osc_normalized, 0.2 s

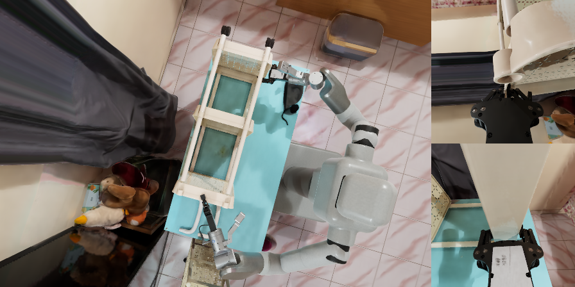R 434 -446 164, 93 -1 -37, -1 -100 0, 48. L 545 164 391, 56 -83 -4, -2 3 -100, 3. Camera 532 -1 1648, 2 -4 -100, -96 -26 -1

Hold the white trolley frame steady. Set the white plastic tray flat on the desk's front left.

[0.000, 0.000, 0.000, 0.000, 0.000, 0.000, 0.88, -0.001, 0.045, 0.140, 0.002, -0.008, -0.001, 1.00]
